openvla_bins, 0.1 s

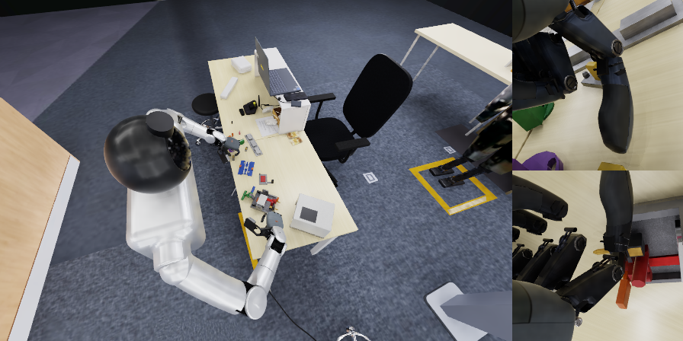R 30 285 1025, -34 51 79, 6 -83 56, 36, tips 22 90 50, 6 151 132, -22 87 78, -43 102 82, -63 120 75. L -157 -102 1340, 0 55 83, -100 2 -2, 22, tips 20 -59 62, 14 -131 134, -18 -101 59, -38 -117 63, -56 -130 67. Camera 1081, 0 -56 -83

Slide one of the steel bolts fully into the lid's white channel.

128 128 128 128 128 128 99 128 128 128 128 128 128 128 128 128 128 128 128 128 128 128 128 128 129 128 128 128 48 128 128 128 128 128 128 128 128 128 128 128 128 128 128 128
